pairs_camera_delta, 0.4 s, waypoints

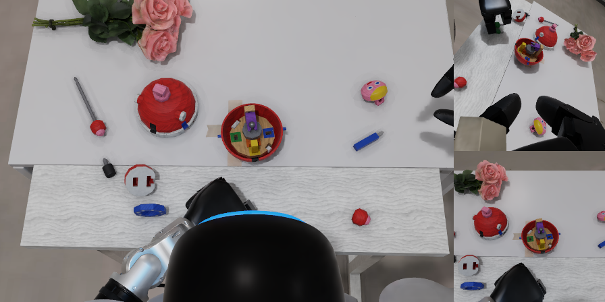R 286 -65 692, -79 11 60, -19 -98 -8, 16, tips -8 66 125, -12 89 122, -48 36 55. L -6 114 850, 1 23 97, 91 -40 8, 10, tips 16 77 121, 16 92 126, 51 47 52. Camera 845, -6 -35 -93

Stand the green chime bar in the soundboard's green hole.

R: position x=+0 y=+0 z=+0 grip=+6 thumb thumb_x=+0 thumb_y=+0 thumb_z=+0 index index_x=+0 index_y=+0 index_z=+0 | L: position x=-42 y=-47 z=-71 rotation rx=-9.4 ry=+16.5 rz=-16.6 grip=-10 thumb thumb_x=+0 thumb_y=+0 thumb_z=+0 index index_x=+0 index_y=+1 index_z=+0
